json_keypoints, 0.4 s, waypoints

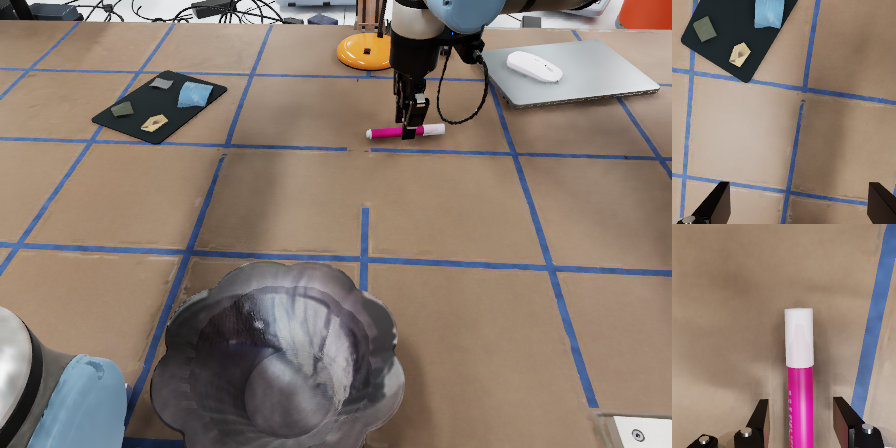R 594 -65 20, 0 0 -100, -98 -18 0, 44. L 503 259 327, -3 2 -100, 14 -99 -3, 88. Camera -68 11 481, 68 5 -73, 6 -100 -1
{"right": {"points": [594.8, -65.1, 140.0, 626.1, -59.0, 20.0, 562.9, -70.4, 20.1]}, "left": {"points": [506.3, 255.9, 446.5, 510.3, 205.4, 325.2, 494.9, 311.8, 328.0]}}

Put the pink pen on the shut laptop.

{"right": {"points": [595.1, -64.8, 138.6, 625.7, -59.1, 18.4, 562.5, -70.3, 18.9]}}
